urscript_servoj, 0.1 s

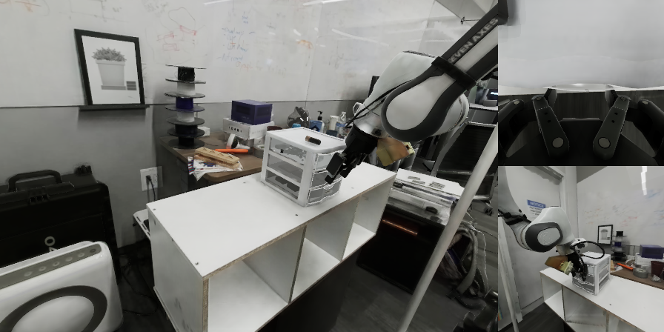R joints -11 15 3 -135 -4 170 -5, 595 -72 86, 34 -3 -94, 0 -100 4, 71. Camera 272 529 359, 71 -60 -38, -62 -78 8
servoj([-0.1847, 0.2664, 0.0499, -2.3531, -0.0784, 2.9724, -0.0835])
rq_move(53)

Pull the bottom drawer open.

servoj([-0.1761, 0.3170, 0.0343, -2.3702, -0.0916, 3.0397, -0.0753])
rq_move(55)
